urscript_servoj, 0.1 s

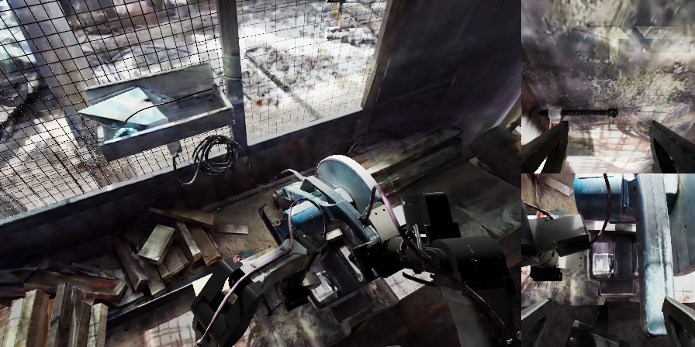R joints 0 61 92 -89 -11 -17, 197 -197 346, 53 19 -82, 34 -94 0, 89. L joints -51 114 85 -72 -4 19, 215 -13 78, -7 19 -98, -94 -34 0, 67. Camera -90 59 908, 70 -4 -71, -9 -100 -3
servoj([-0.0002, 1.0612, 1.6091, -1.5463, -0.1960, -0.2882]) # right
rq_move(1) # right
servoj([-0.8858, 1.9829, 1.4865, -1.2639, -0.0719, 0.3314]) # left
rq_move(63) # left

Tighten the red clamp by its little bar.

rq_move(0) # right
servoj([-0.8255, 1.7315, 1.4484, -1.3417, -0.0232, 0.3970]) # left
rq_move(51) # left
